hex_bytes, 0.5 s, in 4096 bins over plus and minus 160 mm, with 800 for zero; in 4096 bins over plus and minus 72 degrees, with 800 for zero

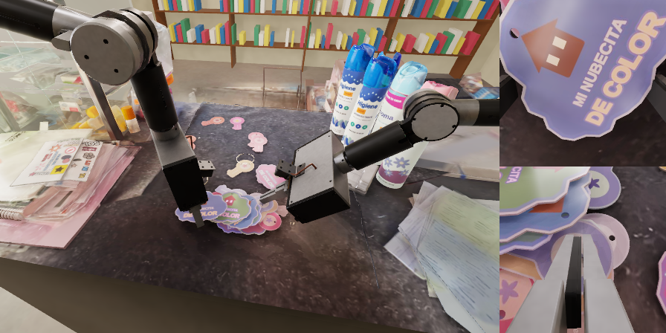R 33 363 317, -69 70 17, 23 -1 97, 0. L -108 356 291, 8 100 -1, 44 -4 -90, 71. Base. Head 9 41. Camera 394, 0 66 75, 100 0 0

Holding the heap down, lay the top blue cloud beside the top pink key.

800800800800800800FFF77B7267888217DD808442800800800800800
